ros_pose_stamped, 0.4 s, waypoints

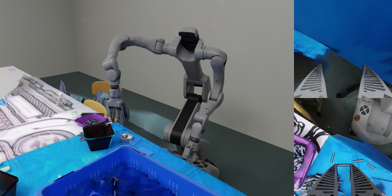R 490 -290 63, 1 1 -100, -29 96 0, 38. L 425 208 -239, 49 -4 -87, -1 -100 4, 119. Base. Camera 1737 777 826, -79 -51 -34, -55 84 0
right_pose: {position: {x: 0.4897, y: -0.2898, z: 0.0631}, orientation: {x: -0.145, y: 0.989, z: 0.002, w: 0.006}}
right_gripper: {position: 0.0378}
left_pose: {position: {x: 0.4252, y: 0.2079, z: -0.2390}, orientation: {x: 0.967, y: 0.001, z: 0.254, w: 0.021}}
left_gripper: {position: 0.1188}
base: {forward: 0.0000, left: 0.0000, turn_left: 0.000}

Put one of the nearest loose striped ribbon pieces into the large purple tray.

right_pose: {position: {x: 0.4897, y: -0.2913, z: 0.0663}, orientation: {x: -0.145, y: 0.989, z: 0.002, w: 0.006}}
right_gripper: {position: 0.0358}
base: {forward: -0.0001, left: 0.0001, turn_left: 0.000}
